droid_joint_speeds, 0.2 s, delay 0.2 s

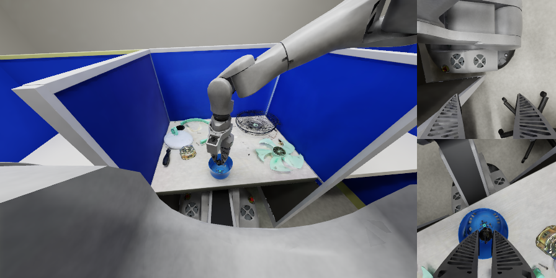R joints 30 -21 -121 -117 19 -15 60, 119 13 101, 1 0 -100, 33 95 0, 28. L joints 166 21 -10 -155 73 15 -65, -179 279 -78, 16 0 -99, -99 0 -16, 119. Base. Head 4 42. Camera -241 28 556, 75 7 -66, 6 -100 -3

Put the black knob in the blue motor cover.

[-0.20, 0.10, -0.12, 0.07, -0.12, -0.07, -0.14, 0.80, 0.00, 0.00, 0.00, 0.00, 0.00, 0.00, 0.00, 0.01, 0.000, 0.000, 0.00, 0.00, 0.00]
